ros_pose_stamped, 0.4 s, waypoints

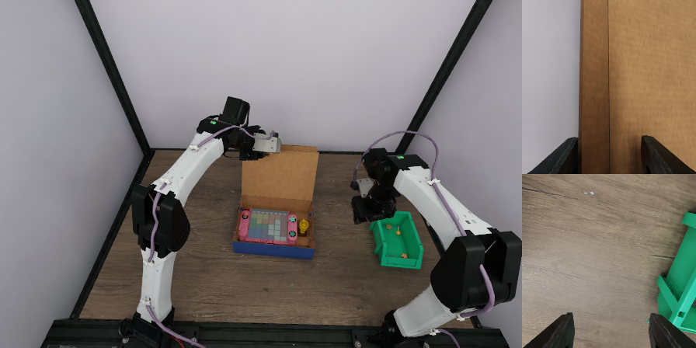R 295 -263 155, 7 1 -100, 20 -98 0, 42. L 491 35 256, 47 -59 -65, -79 5 -61, 35. Camera -130 48 804, 68 0 -73, 2 -100 1
right_pose: {position: {x: 0.2948, y: -0.2629, z: 0.1549}, orientation: {x: -0.994, y: -0.101, z: -0.037, w: 0.002}}
right_gripper: {position: 0.0423}
left_pose: {position: {x: 0.4913, y: 0.0348, z: 0.2561}, orientation: {x: -0.549, y: 0.725, z: -0.416, w: 0.010}}
left_gripper: {position: 0.0345}

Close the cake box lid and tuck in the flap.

right_pose: {position: {x: 0.2948, y: -0.2629, z: 0.1549}, orientation: {x: -0.994, y: -0.102, z: -0.036, w: 0.002}}
right_gripper: {position: 0.0419}
left_pose: {position: {x: 0.4904, y: 0.0348, z: 0.2590}, orientation: {x: -0.547, y: 0.725, z: -0.418, w: 0.012}}
left_gripper: {position: 0.0209}
